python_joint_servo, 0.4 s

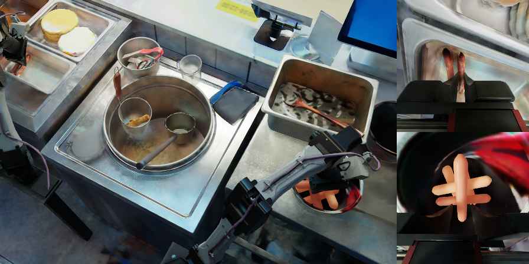R joints -28 115 117 -76 11 31, 360 -544 188, 15 -28 -95, -87 -49 1, 49. L joints 44 132 112 -48 8 23, 376 682 58, 37 15 -92, 32 -95 -3, 12. Camera -178 -437 1218, 45 24 -86, 47 -88 0
right.servo_j([-0.487, 2.013, 2.040, -1.323, 0.184, 0.548])
right.gripper.move(0.049)
left.servo_j([0.760, 2.306, 1.958, -0.844, 0.142, 0.406])
left.gripper.move(0.012)

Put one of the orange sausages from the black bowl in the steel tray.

left.servo_j([0.767, 2.296, 1.924, -0.824, 0.186, 0.422])
left.gripper.move(0.000)
